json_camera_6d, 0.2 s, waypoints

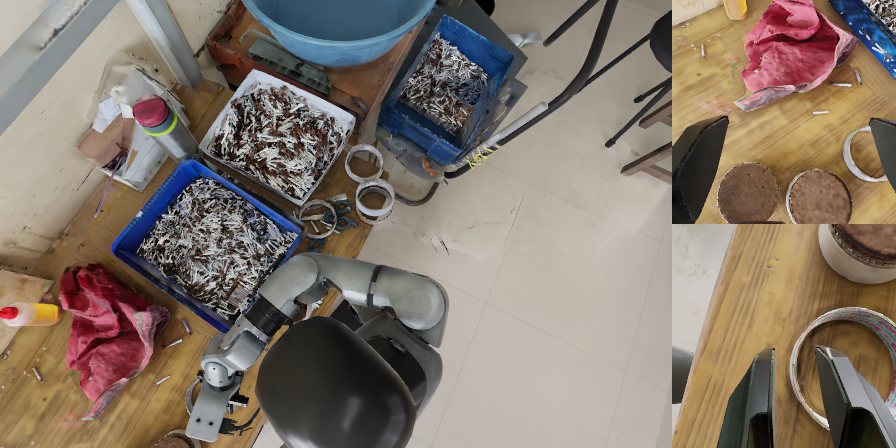R -210 343 678, -17 79 59, -97 -24 4, 21. L -362 365 508, -32 -54 78, 90 -43 8, 82. Camera 794, 1 -26 -97
{"right": {"position": [-0.210, 0.343, 0.678], "rotation": [-0.172, 0.564, -0.808, -0.970, -0.240, 0.039], "gripper": 0.021}, "left": {"position": [-0.362, 0.365, 0.508], "rotation": [-0.290, -0.729, -0.620, 0.902, -0.425, 0.078], "gripper": 0.082}}

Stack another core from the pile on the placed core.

{"right": {"position": [-0.208, 0.340, 0.665], "rotation": [-0.185, 0.548, -0.816, -0.969, -0.240, 0.059], "gripper": 0.022}, "left": {"position": [-0.362, 0.365, 0.508], "rotation": [-0.289, -0.729, -0.620, 0.902, -0.424, 0.078], "gripper": 0.082}}
